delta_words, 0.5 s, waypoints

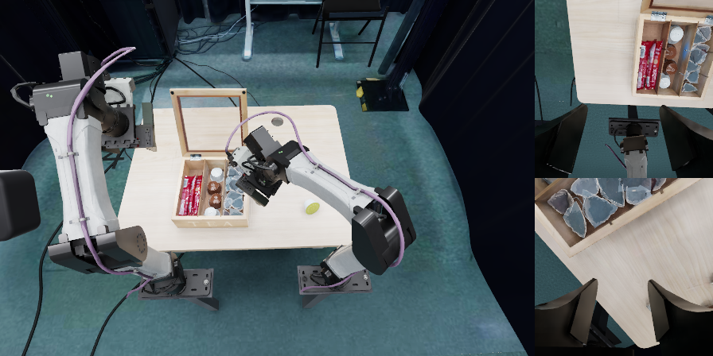R -13 740 372, -37 91 19, 51 2 86, 62. L -323 550 402, -3 88 47, 100 0 7, 87. Camera 866, 0 87 50, 100 0 0

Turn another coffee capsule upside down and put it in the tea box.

R right 135 down 38 away 2 tipaway 13 cw 31 tipleft 12 open 7 L right 0
